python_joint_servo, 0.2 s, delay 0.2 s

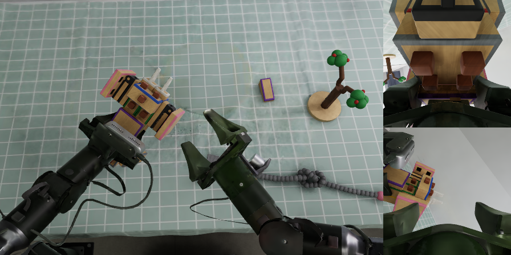R joints 79 61 -38 74 -47 59, 215 -33 316, 84 55 -3, 33 -45 83, 85. L joints -32 61 -32 0 3 13, 284 121 190, 76 -45 -47, 60 77 22, 63. Camera 3 -12 856, 38 -1 -93, -3 -100 0
right.servo_j([1.371, 1.069, -0.660, 1.289, -0.820, 1.030])
right.gripper.move(0.085)
left.servo_j([-0.565, 1.067, -0.553, 0.006, 0.048, 0.225])
left.gripper.move(0.063)

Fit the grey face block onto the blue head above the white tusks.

right.servo_j([1.135, 1.152, -0.638, 1.253, -0.532, 1.073])
left.servo_j([-0.532, 1.142, -0.719, -0.090, 0.197, 0.468])
left.gripper.move(0.022)
